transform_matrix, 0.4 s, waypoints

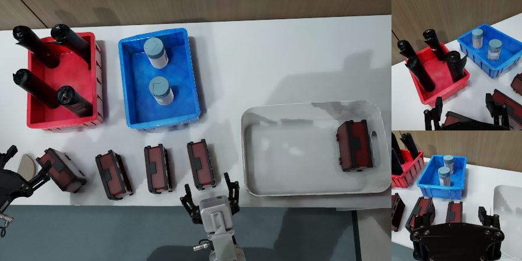R 519 -153 188, 84 26 -48, 30 -95 0, 71. L 558 201 216, 85 -26 -46, -34 -94 -9, 71. Camera 459 -194 861, 25 10 -96, 4 -100 -9
right matrix: 0.459 0.300 0.836 0.519 0.149 -0.954 0.261 -0.153 0.876 0.005 -0.482 0.188; gripper: 0.071
left matrix: 0.404 -0.340 0.849 0.558 -0.232 -0.936 -0.265 0.201 0.885 -0.090 -0.457 0.216; gripper: 0.071

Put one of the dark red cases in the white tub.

right matrix: 0.778 0.261 0.572 0.508 0.207 -0.965 0.160 -0.148 0.593 -0.006 -0.805 0.154
left matrix: 0.778 -0.222 0.587 0.546 -0.184 -0.975 -0.126 0.300 0.600 -0.010 -0.800 0.179
